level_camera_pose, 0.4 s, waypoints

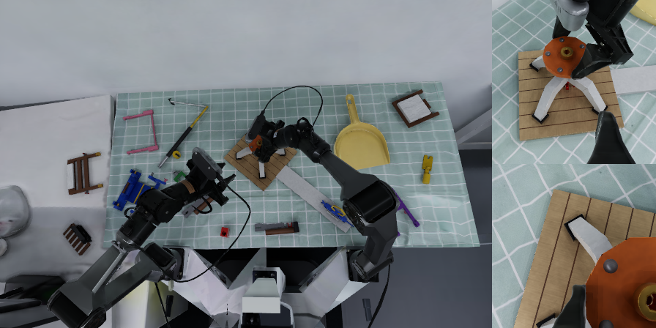R -11 939 364, -45 86 22, 44 0 90, 72. L -105 792 227, 58 64 51, 65 0 -76, 37. Camera 1062, -6 95 30, 100 6 0
R497735341455586522544500590072 L474698307558564551565500424037

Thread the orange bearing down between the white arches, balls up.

R497737341455587522544501590031 L474698307557564551566500425037
